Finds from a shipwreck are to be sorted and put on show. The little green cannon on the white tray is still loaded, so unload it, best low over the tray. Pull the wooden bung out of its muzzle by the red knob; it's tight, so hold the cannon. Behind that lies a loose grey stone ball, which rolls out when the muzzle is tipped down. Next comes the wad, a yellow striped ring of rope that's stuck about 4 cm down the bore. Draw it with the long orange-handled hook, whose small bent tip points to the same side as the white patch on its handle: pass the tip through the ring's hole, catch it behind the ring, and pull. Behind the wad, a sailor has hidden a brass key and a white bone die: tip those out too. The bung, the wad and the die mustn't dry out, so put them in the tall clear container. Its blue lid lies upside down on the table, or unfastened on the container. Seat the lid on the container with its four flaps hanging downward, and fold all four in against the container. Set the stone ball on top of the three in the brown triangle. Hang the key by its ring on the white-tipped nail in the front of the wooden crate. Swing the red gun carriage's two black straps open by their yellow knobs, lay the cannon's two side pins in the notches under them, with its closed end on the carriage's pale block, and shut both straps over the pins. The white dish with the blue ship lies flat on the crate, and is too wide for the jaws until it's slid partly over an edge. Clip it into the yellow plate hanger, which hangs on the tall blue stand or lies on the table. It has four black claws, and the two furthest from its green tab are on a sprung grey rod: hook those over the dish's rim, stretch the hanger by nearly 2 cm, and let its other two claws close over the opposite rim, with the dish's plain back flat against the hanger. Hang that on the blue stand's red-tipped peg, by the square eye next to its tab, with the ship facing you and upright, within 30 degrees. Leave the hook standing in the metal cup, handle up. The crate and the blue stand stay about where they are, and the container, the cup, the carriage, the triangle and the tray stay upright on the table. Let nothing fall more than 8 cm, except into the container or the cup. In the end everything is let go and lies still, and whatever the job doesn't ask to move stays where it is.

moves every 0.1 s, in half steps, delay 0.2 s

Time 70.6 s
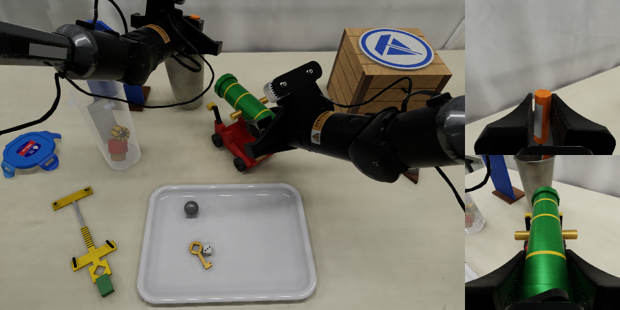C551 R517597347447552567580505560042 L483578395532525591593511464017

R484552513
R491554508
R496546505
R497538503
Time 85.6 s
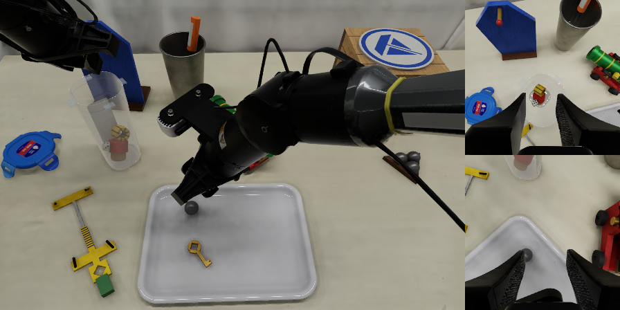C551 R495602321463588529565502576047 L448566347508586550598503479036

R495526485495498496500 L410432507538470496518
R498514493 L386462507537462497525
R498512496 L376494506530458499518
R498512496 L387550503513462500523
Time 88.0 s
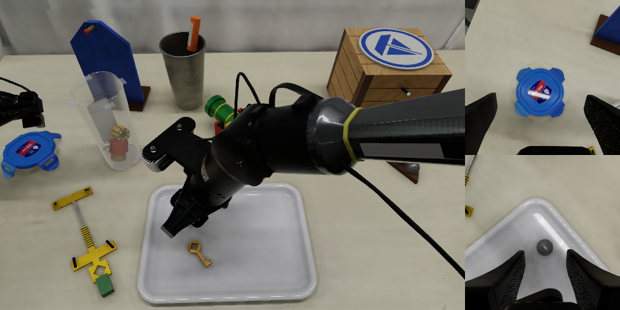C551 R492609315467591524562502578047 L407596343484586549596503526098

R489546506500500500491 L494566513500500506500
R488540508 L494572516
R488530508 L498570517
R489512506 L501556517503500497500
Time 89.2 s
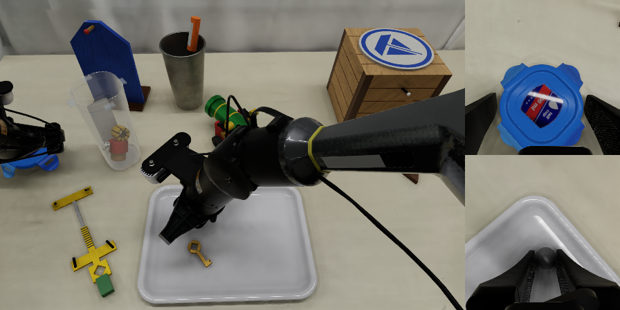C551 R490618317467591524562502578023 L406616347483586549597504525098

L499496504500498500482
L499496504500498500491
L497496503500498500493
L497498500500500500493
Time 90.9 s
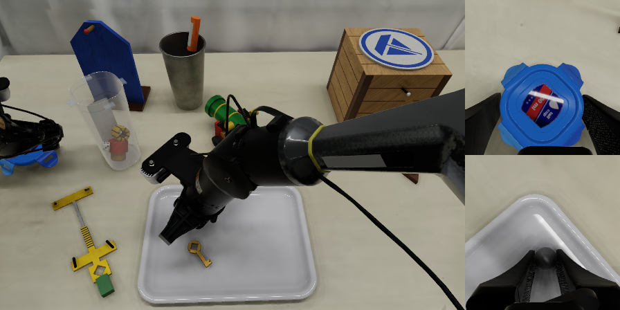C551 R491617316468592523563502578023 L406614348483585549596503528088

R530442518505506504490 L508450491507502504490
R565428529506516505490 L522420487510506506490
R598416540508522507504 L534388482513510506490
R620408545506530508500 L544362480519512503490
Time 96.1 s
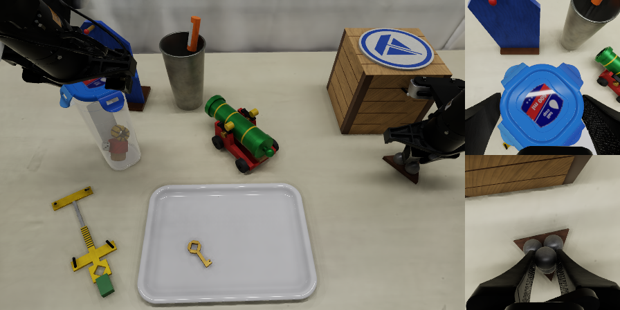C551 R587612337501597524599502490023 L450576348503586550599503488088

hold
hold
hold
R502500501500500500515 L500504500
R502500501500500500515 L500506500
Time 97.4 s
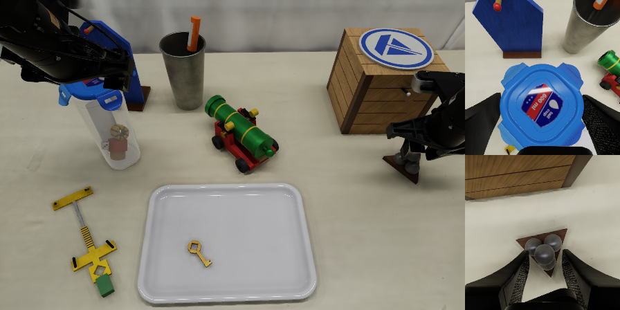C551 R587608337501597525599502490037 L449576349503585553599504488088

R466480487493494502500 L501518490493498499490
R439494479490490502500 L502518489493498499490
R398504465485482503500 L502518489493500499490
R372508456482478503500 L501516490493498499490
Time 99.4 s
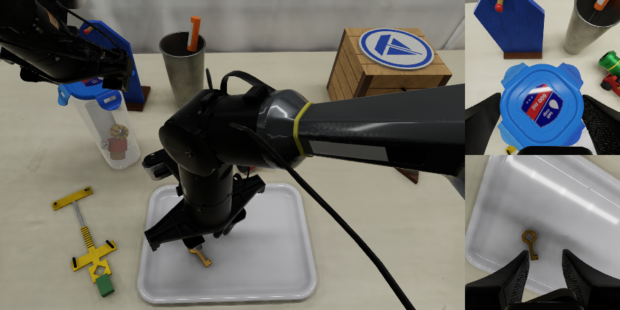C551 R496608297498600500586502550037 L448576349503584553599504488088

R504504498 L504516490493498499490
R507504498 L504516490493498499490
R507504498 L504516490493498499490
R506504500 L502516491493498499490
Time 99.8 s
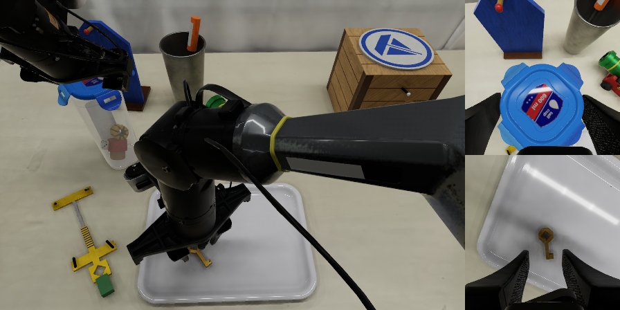C551 R494608296498600500586502551037 L448576349503584553599504488088

R506504500 L502516491493498499490
L504516490493498499490
L504516490493498499490
L502516491493498499490
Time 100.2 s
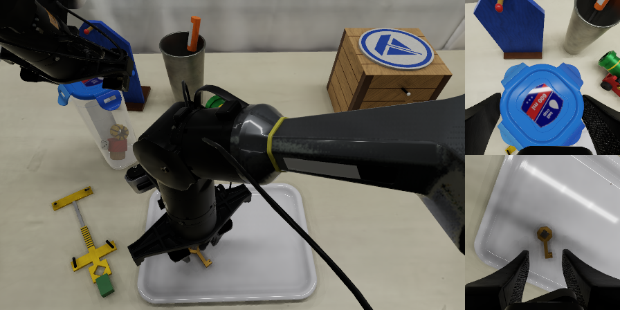C551 R495609295500600499586501551037 L448576349503584553599504488088

L502516491493498499490
L504512490493500499490
L504510490
L502504489
L501496490496502499490
L502492491
L504488490496502499490
L502488491
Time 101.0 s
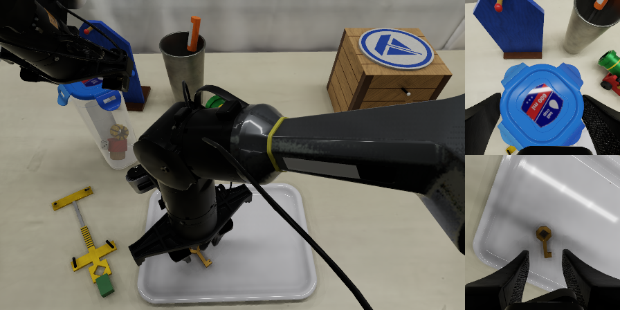C551 R495609295500600499586501551037 L448576349503585553599504487088

L502488491
L502488494
L503490497
L503490497
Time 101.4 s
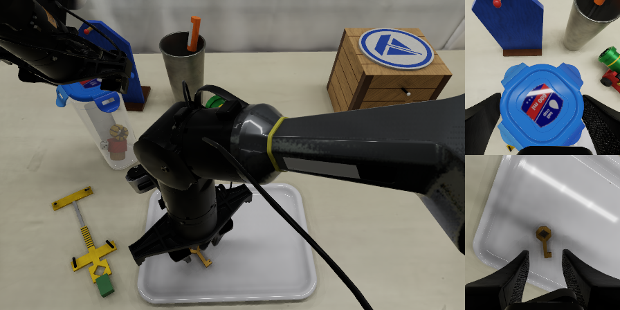C551 R495609295500600499586501551037 L448576348503586551599504487088

L503490497
L503490500
L502490501
L500492503
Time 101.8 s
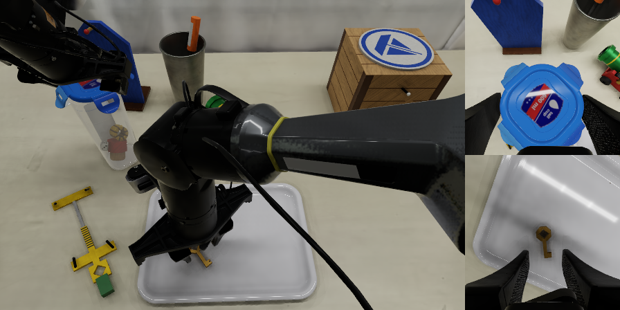C551 R495609295500600499586501551037 L448576347503587550599504487088

L500492503
L500492503
L500494503
L499494504
L500494506
L502494504
L502494504
L500494503
L500494503
L500496503
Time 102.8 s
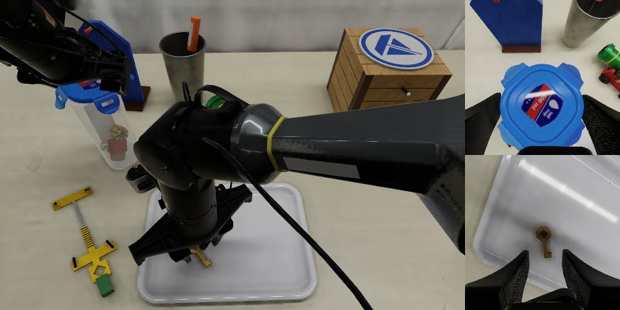C551 R495609296500600499586501551037 L448576347504587550599503487088

L500496503
L500496503
L500496503
L500498503
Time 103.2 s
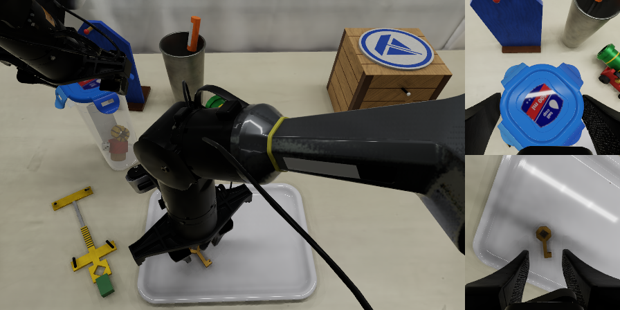C551 R495609296500600499586501551037 L448576347504587550599503487088

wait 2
R504496493500494500500
R509490487500490500500 L500502503
R512488484500486500500 L502508501
R510484482500484500500 L500512500
R505486485500488503500 L498516499
R502490489500492503500 L498520496
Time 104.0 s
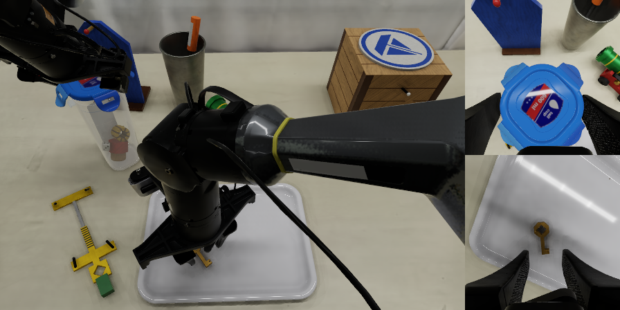C551 R496608295501600498585500553037 L448575348504586551599503487088

R499492492 L498520496
R498492493 L498520496
R497492495 L498518496
R497492495 L498518493
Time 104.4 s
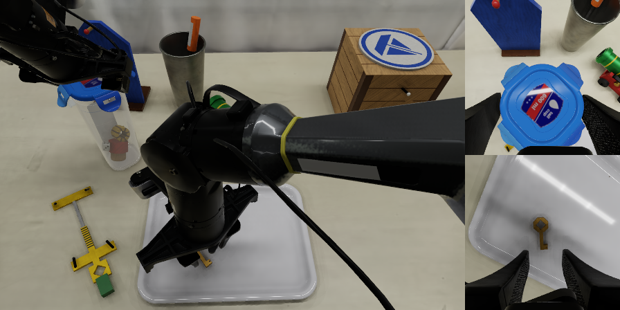C551 R497608294501600498583500556037 L449576348504585552599503487088

R497494495 L498518493
R498498496 L497518495
L498514496
L498508499
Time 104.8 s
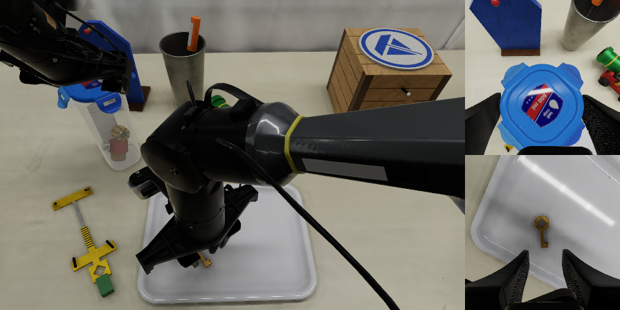C551 R497607294501600498582500557037 L449577348504586552599503487088

L498504499
hold
hold
hold
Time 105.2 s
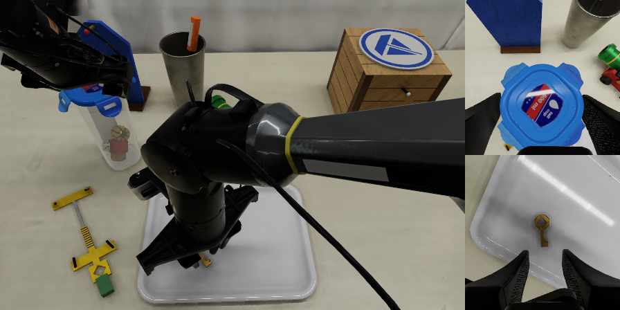C551 R498607294501600498582500557037 L448578347504586550599503487088

hold
R491506508
R483514517
R472526529500500500495
R466540537500500500495
R477542530
R489540519
R495534512
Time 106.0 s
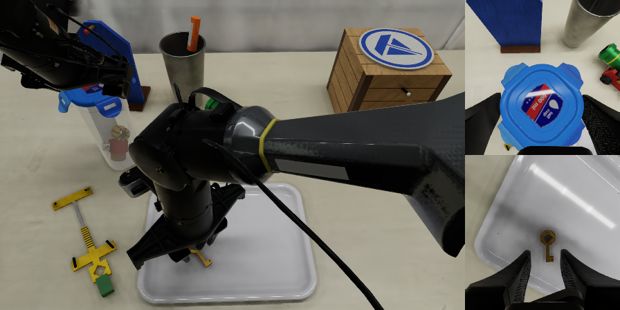C551 R493611297500600499582501558033 L448578347504586550599503487088

R496528510
R498522509
R500518506
R503514505500500497479
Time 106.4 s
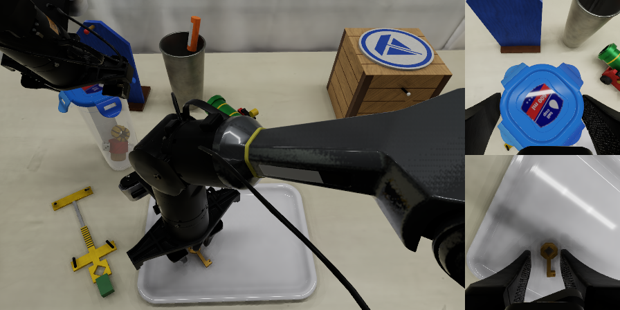C551 R492615298500600499582501558033 L448578347504586550599503487088

R503512505500500497479
R503510505500500497490
R502510504
R502506504
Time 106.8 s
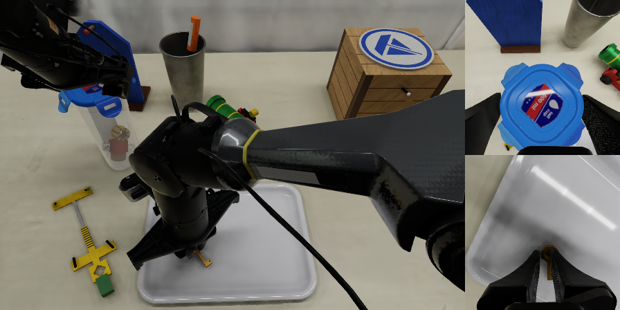C551 R492616298500600499582501558012 L448578347504586550599503487088

R502506504
R503506503
R504506501
R504506501
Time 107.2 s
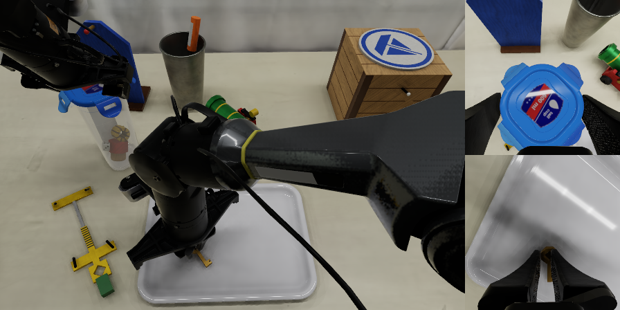C551 R492616298500600499582501558012 L448578347504586550599503487088

R504504501
R504504501
R504504501
R503504500
R503504500
R503504500
R503504500
R503504500498500499535
R503504500498500499535
R503504500498502499520
R501496498
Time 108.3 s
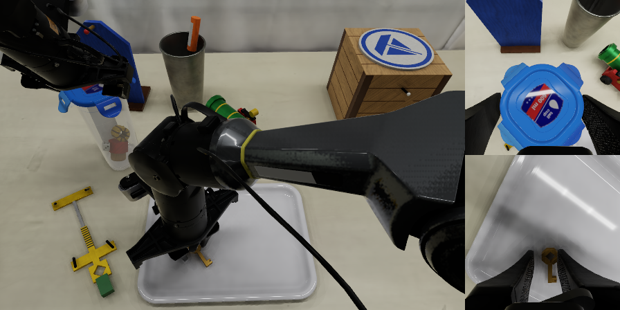C551 R492616299500600499582501558035 L448578347504586550599503487088

R500496497
R500496497
R500496497
R500496497
R500494497
R500480497
R500464497
R497454497
R496442499
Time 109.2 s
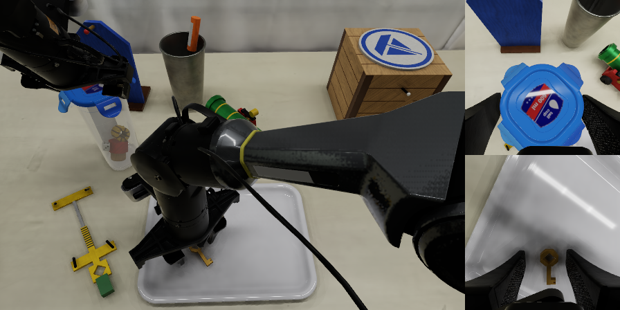C551 R492617299501600498582500558046 L448578347504586550599503487088

R499442489
R507446477503500505500
R514452465503500505490
R520458459502500504490
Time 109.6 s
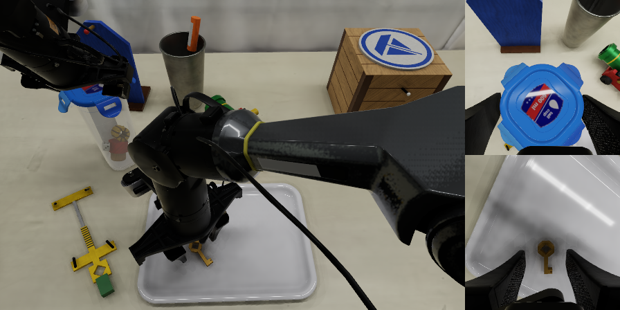C551 R494612298502600497582500557046 L448578347504586550599503487088

R508466470503500505495
R496472483503500505500
R490476494503500508500
R487476497503500508500
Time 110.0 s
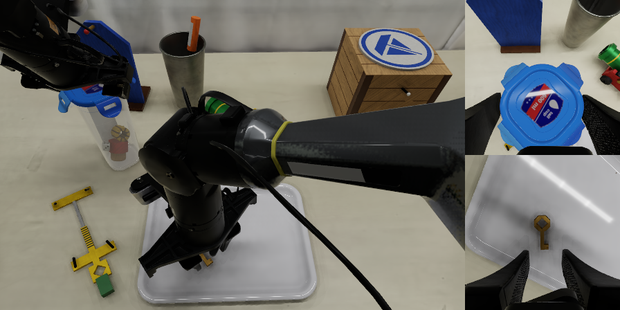C551 R498610294504600496582499558036 L448578347504586550599503487088

R487476497503500508500
R487476497505500507500
R490480496503500505500
R493488496
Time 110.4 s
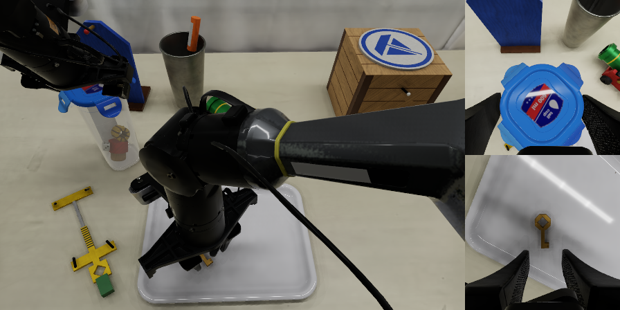C551 R498609293503600497582499558036 L448578347504586550599503487088

R496494499
hold
hold
hold
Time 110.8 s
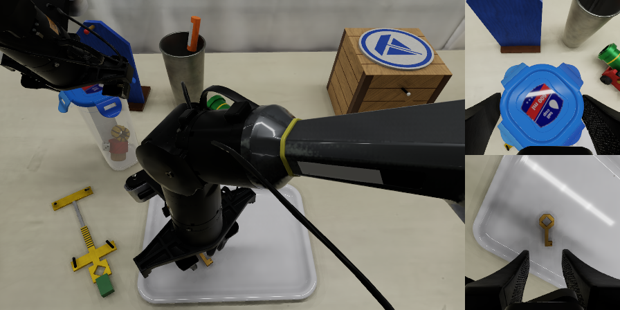C551 R497607293501600498582500558036 L448578347504586550599503487088

R494506510
R487514521
R480528533
R478544541498502499500
R486550535498502499495
R493546523498500499495
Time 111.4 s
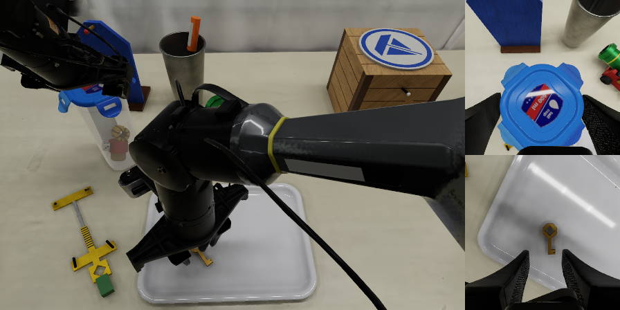C551 R494608296500600499582501557036 L448578347504586550599503487088

R498538511
R499532507
R500524506
R503518505
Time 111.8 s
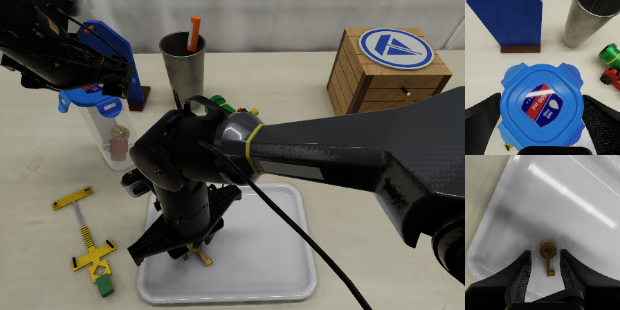C551 R492615299500600499583501556032 L448578347504586550599503487088

R506514502498500499479
R506514502498500499479
R506514502497500497491
R507512501
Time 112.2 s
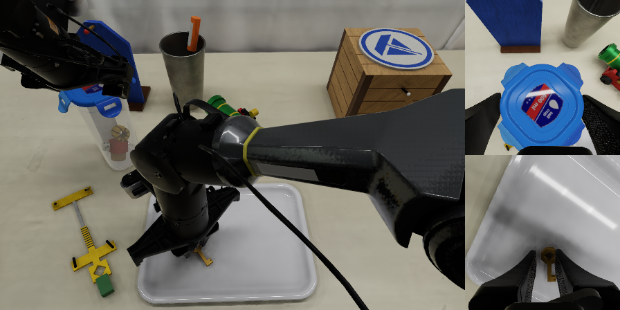C551 R492616299499600499583501556012 L448578347504586550599503487088

R506510500
R506510500
R506508500
R506508500
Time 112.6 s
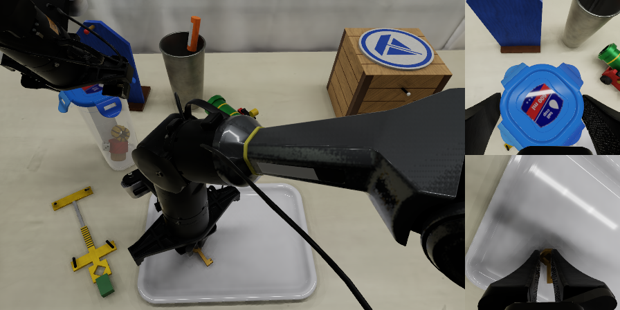C551 R492616299499600499582502557012 L448578347504586550599503487088

R506506500
R504506498
R504506501
R504506501
R503506500
R503506500
R503506500
R504506498
R506506500500500497535
R504506498500500497535
R506506500500500497520
R504502498
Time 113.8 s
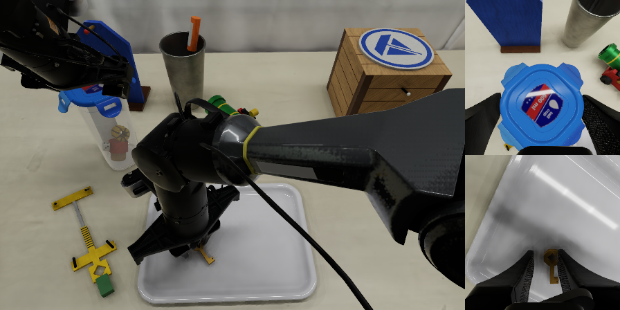C551 R492617299499600498582502557044 L448578347504586550599503487088

R501482498
R501468498
R501456498
R500446500
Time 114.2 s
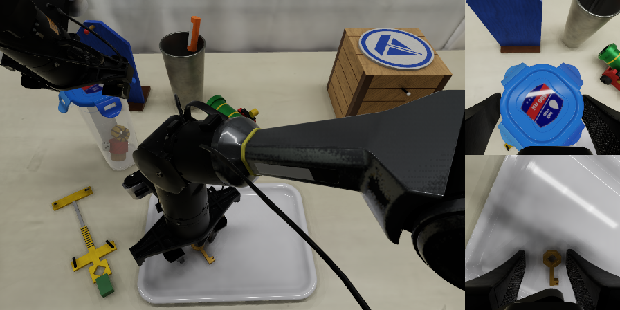C551 R492617299500600498583501556046 L448578347504586550599503487088

R502442491
R509446481505500504500
R516452469505500504489
R523458461503500503490
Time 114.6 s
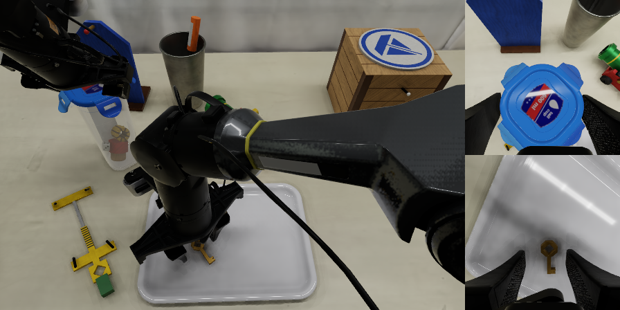C551 R494613299502600497583500556046 L448578347504586550599503487088

R511466472505500504495
R499472486503500505500
R493476496505500507500
R491478498505498507500
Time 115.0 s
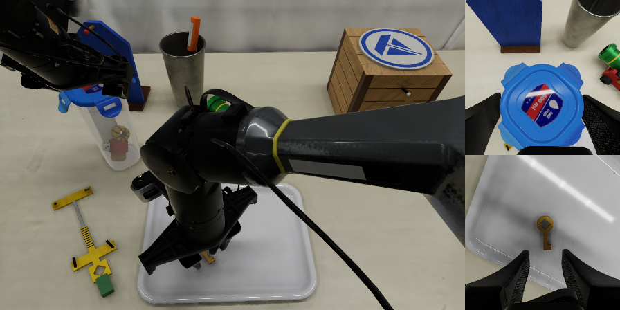C551 R498609294503600496583499556036 L448578347504586550599503487088

R491478498505498507500
R489476498505498507500
R490480499503500505500
R493488499
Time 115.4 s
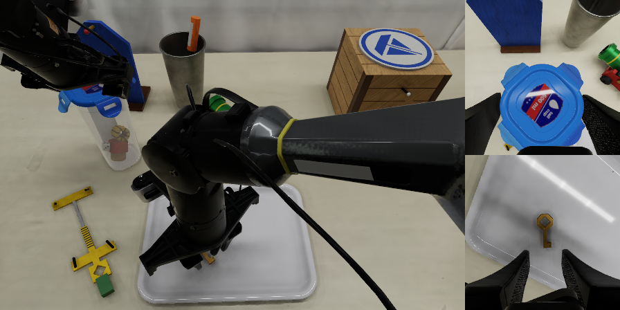C551 R498608294502600497583500556036 L448578347504586550599503487088

R497494500
R497498500
hold
hold
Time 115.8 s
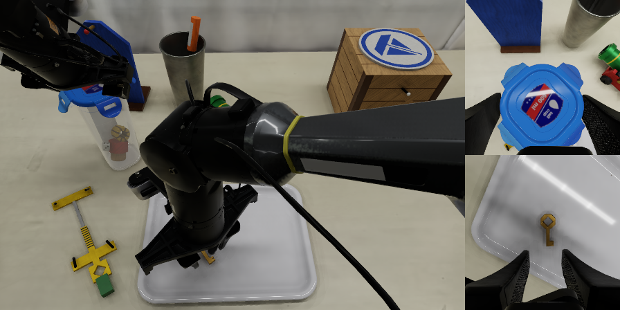C551 R497607293501600498583501556036 L448578347504586550599503487088

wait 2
R495508512
R490516521
R481532534
R481548544
R487550536
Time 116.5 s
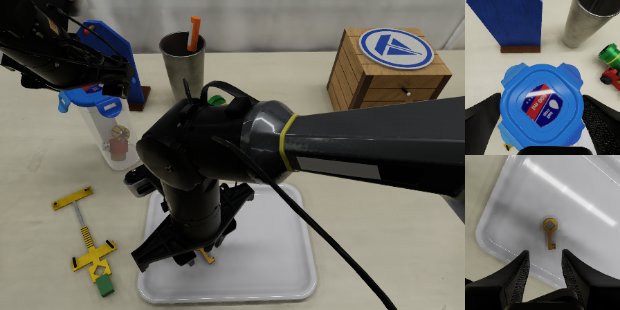C551 R495607295500600498583501556036 L448578347504586550599503487088

R496546523500500497495
R501538511500498497495
R502534507
R503526505
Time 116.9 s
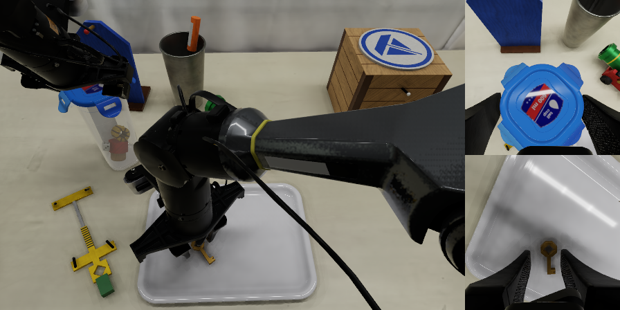C551 R493614299500600498583501556033 L448578347504586550599503487088

R505520504
R506516502498500499480
R507514501498500499480
R509514502497500497491
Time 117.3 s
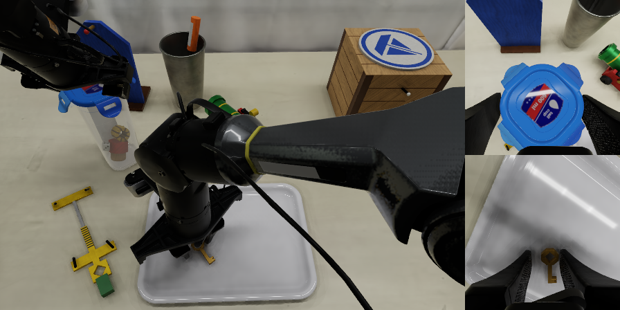C551 R492616300499600499583501556021 L448578347504586550599503487088

R510514501498500496493
R508512499498500496493
R508512499497500497493
R507512501
R507510501
R506510500
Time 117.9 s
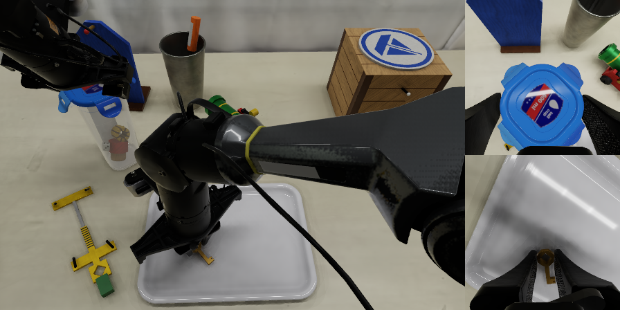C551 R492616300499600499583501556019 L448578347504586550599503487088

R506510500
R507510498
R507510498
R504510498
R504510498
R507510498
R505510497
R507502498 L500500500500502500514
R507494498 L500500500500502500513
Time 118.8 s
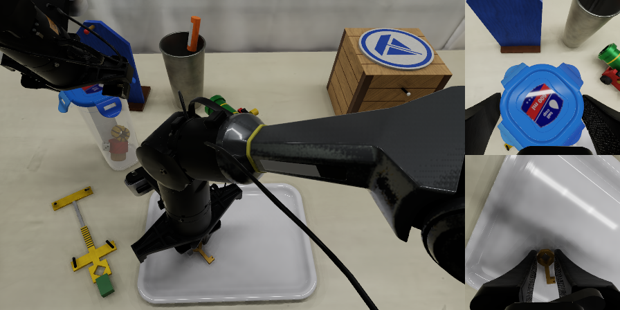C551 R492616300499600499583502556019 L448578347504586550599503487088

R505478497 L502500501500500500508
R507462498 L503498500
R504458498 L500486500
R498456499 L500474500500502500500
